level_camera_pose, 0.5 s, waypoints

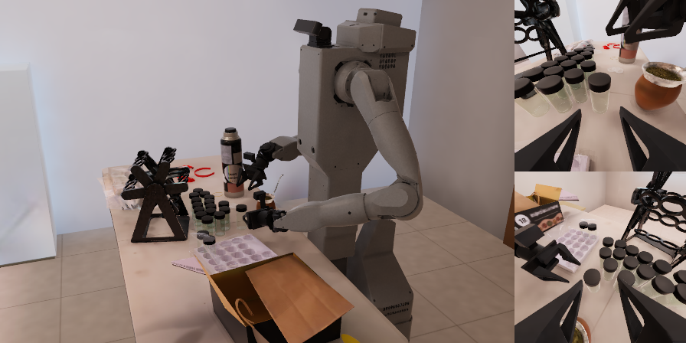R -54 745 1870, -50 46 -73, -83 -1 56, 56. L -26 831 1763, -54 28 79, 83 1 56, 58. Camera 914, 0 34 94, 100 0 0
R486686717450546427417499556056 L494708691446528579583501556058

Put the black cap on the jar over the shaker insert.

done
